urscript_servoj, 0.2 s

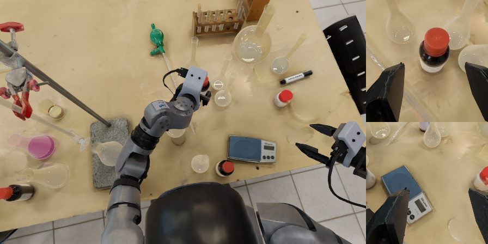R joints 56 -58 -58 -12 55 11 68, 150 -315 162, 66 50 -56, 60 -80 -1, 60. L joints -67 10 -30 9 -73 68 46, 360 -80 104, 62 -44 -65, -57 -82 2, 62. Camera 103 17 691, 27 -5 -96, -20 -98 0
servoj([0.9855, -1.0103, -1.0201, -0.2015, 0.9603, 0.1994, 1.1807]) # right
rq_move(64) # right
servoj([-1.1676, 0.1751, -0.5212, 0.1499, -1.2743, 1.1924, 0.8051]) # left
rq_move(57) # left

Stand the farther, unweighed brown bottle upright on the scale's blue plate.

servoj([-1.1906, 0.1678, -0.5273, 0.1376, -1.2688, 1.1941, 0.8073]) # left
